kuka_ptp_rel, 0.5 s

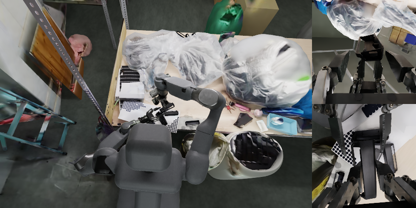R joints 56 76 -99 82 38 -15 -74, 468 -60 181, -12 -13 -98, 79 59 -17, 25. L joints 60 -55 6 -109 143 0 -18, 447 -45 170, 57 -82 1, 80 56 -20, 62. Camera -109 -20 1342, 46 2 -89, 9 -100 2

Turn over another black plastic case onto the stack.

R: GRIP(14.4)
L: PTP_REL {A1 -0.15, A2 0.06, A3 0.06, A4 0.26, A5 0.02, A6 0.10, A7 -0.29}
L: GRIP(39.0)
